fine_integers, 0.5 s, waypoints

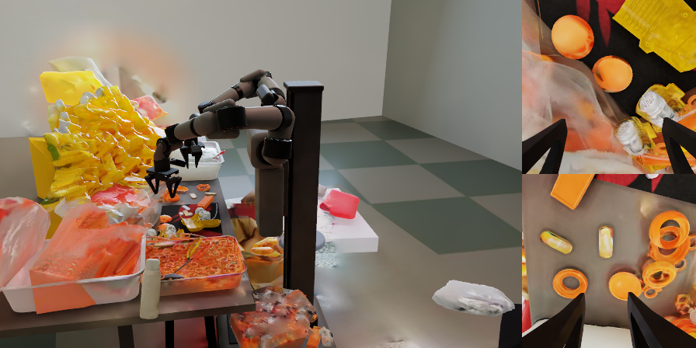R 321 -235 142, 1 0 -100, 97 23 1, 33. L 419 58 141, 0 0 -100, -79 62 0, 75. Base. Camera 279 1784 833, -12 -93 -34, -99 12 0
32085,-23451,14225,19392,24623,89,3338,41885,5776,14125,13765,-28216,-31,7545,0,0,0

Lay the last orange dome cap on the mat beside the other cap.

done
